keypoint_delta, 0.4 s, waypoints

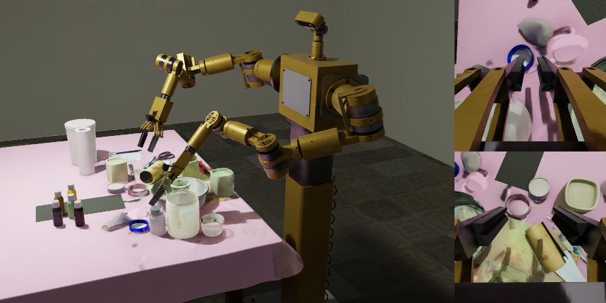R -350 690 1930, -37 87 -33, -64 2 76, 68. L -271 779 1601, -59 75 -29, -9 30 95, 19. Camera 861, 0 34 94, 100 0 0

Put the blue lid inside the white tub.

R500500500503500497497500504 L454551474492495507496501506
